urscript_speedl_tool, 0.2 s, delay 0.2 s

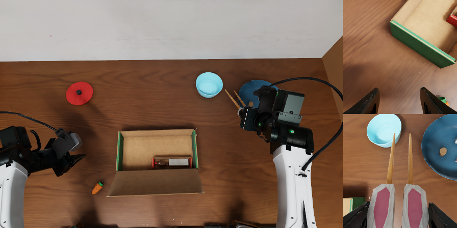R 260 665 296, -10 79 60, 99 16 -5, 53. L -298 735 189, 51 76 39, 61 -1 -79, 39. Camera 896, 1 91 41, 100 -1 0

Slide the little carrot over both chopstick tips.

speedl(in_tool([0.026, 0.031, -0.003, -0.44, -0.47, 0.42]), a=5) # right
rq_move(109) # right
speedl(in_tool([0.000, 0.000, 0.000, 0.00, 0.00, 0.00]), a=5) # left
rq_move(145) # left
